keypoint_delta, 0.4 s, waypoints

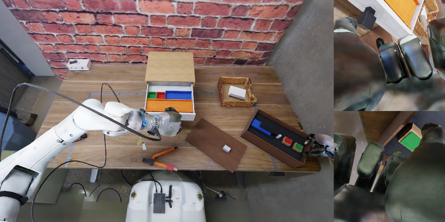R 653 742 247, -27 94 21, -61 1 -79, 49, tips 39 -132 243, 40 -192 243, 32 -140 150, 53 -143 143, 67 -149 120. L 11 626 322, 2 83 56, 100 -1 -3, 41, tips -9 141 240, -8 193 238, 4 149 142, 22 154 133, 41 162 118. Camera 833, 0 85 52, 100 0 0

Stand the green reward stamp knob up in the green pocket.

R502526516500499503494498497t500500500i500501500 L499496500504499501495498501t500500500i500499500
